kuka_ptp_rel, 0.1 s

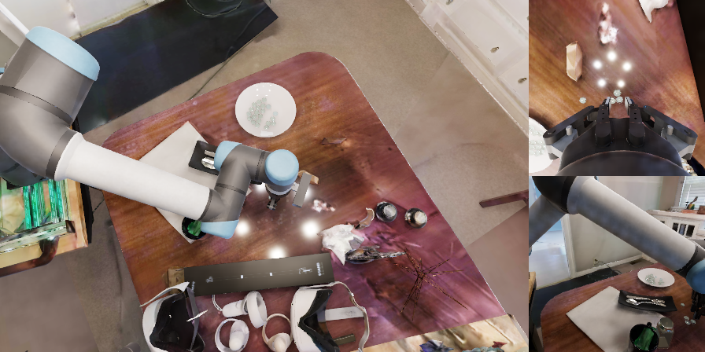R joints -213 -36 65 -118 -90 3, 731 -322 64, 0 0 -100, -60 -80 0, 30. Camera 637 -489 948, 8 26 -96, 96 -29 0

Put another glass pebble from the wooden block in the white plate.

PTP_REL {A1 0.00, A2 0.31, A3 -0.16, A4 -0.15, A5 0.00, A6 0.00}
GRIP(30.1)
